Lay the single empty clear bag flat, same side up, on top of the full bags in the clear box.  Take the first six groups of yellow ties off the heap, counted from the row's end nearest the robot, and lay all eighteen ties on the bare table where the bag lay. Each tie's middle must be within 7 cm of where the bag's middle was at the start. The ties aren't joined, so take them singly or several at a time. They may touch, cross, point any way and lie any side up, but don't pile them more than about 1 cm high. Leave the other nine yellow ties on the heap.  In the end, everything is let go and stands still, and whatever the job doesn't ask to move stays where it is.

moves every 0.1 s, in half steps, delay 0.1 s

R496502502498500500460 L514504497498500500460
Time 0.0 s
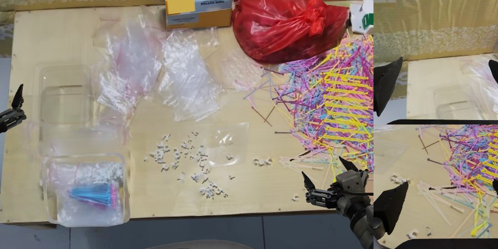C573 R578765305474558577594496534092e576732163 L402729347513528595599499487092e391737188

R492504502496502502460 L528506495496502500460
R480504509494502504460e538486504 L562510491490506498460e472474501
R473506513490504504460e552486510 L584516488486506497464e464468510
R460512510484502505470 L615524481482510499476
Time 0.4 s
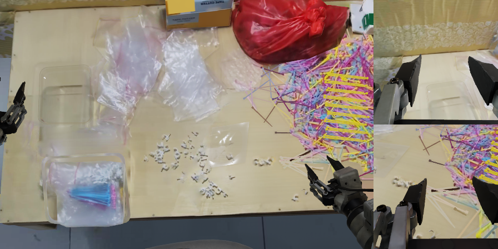C573 R576766307474559577595499532053e578731163 L407730346514531594599497487052e389736188

R453510514484502509482 L633526480478510497486
R453514512482502507494 L639520480480512495500e441450561
R454522506480502505500 L637524478480512499500e439446577
R452518508482502505500e614442585 L635528476478512499500
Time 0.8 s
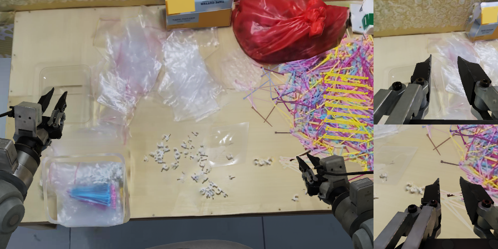C573 R569767310474565571596509528023e604720170 L432736342520545587598492482028e381730196

R455516512482502505500e592460592 L639524476478512497500
R455514512482502507500 L635522480478512497500e498498622
R457512516484502507500 L637524480480512497500e516506627
R459514518484504507500e542500590 L633522480480510499500
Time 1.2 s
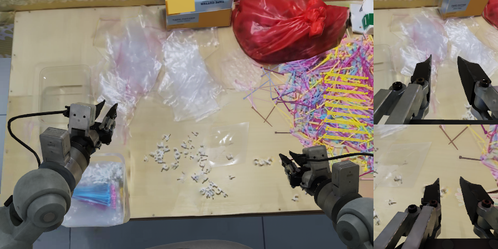C573 R558771313472574561596519522023e623712189 L462744337527560575596486477028e379728221

R459512520484504507500e538498594 L635526478478512497500
R459512520484504507500 L631530482480510497500e569528611
R461514520484506507500 L625538482478508497500
R463518520484506507500e524490591 L615558479478510497500
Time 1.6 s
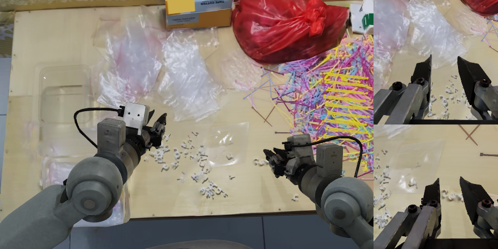C573 R549774316470579553595527515023e630714207 L489750332533571563594480473028e391735244

R463522520484504507500e524478593 L605576481478510497500e555510560
R475532515484504505500 L581602480476508497500e532498541
R475536513484506507500 L563614483476508499500
R480536509486506507500e498506544 L537612486482504501500
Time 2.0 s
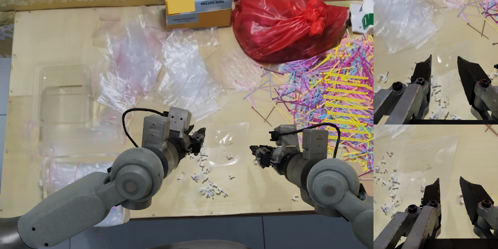C573 R542779319467583544594533508023e632715223 L510766328539579548591472470028e401738256

R486532509488504507500e508486544 L522600489488502501500e498496502
R496526506490502502500 L510578490494502500500e484482509
R498520504494504502500 L500556498
R498512502e511476522 L502536498
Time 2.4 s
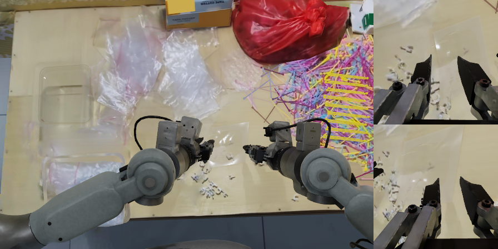C573 R539784321465585539593537502023e631716229 L515784326541581542591470470028e402738256

R500508500498500502500e517464527 L502524496e489478519
R504504502 L502510498e489476521
R502502502 L496502502
hold
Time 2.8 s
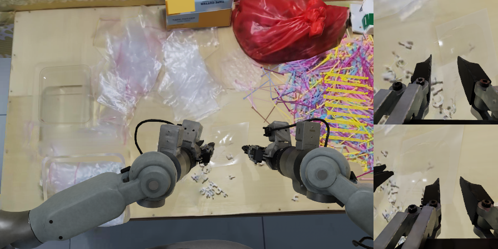C573 R539786321464585538592539501023e633713232 L515788325540582541591470470028e401735258

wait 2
R502514504 L504514504
R502528508 L508528506
R500526504 L506528504
R500518502e505486518 L502522498e495482516
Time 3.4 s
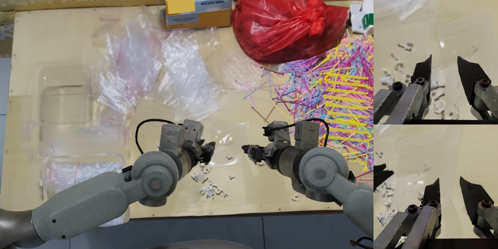C573 R539789322464585538592539501023e632714232 L516791326540582542591470470028e402735259

R500510500e509476522 L502512500e491476522
R506512498 L496510500
R506510498 L496508498
R506510498 L496508498
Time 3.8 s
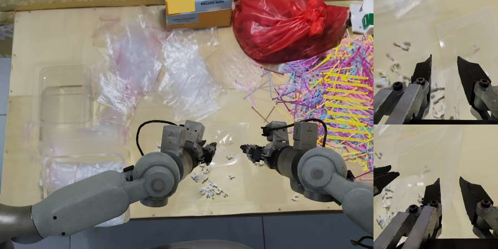C573 R538790322463585538592539502022e633712234 L517792326541581542591470470028e401733261

R506510496 L496508498
R506510496 L496508498
R506510496 L496508498
R506510496 L496508498
R506510496 L496508498
R506510496 L496508498
R504504496 L498504498
R500498498 L502498498
R492498498 L510500496
R480500499e495506518 L520500495e511492520
R476498499e495504522 L522498495e511490524
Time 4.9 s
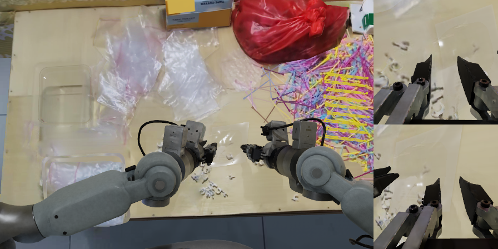C573 R538790322464585538592538501022e632713235 L518792326540582542591470471028e402733262

R480496499 L518496499
R486488499 L514488497
R484480497 L514480493
R486464499 L514464493
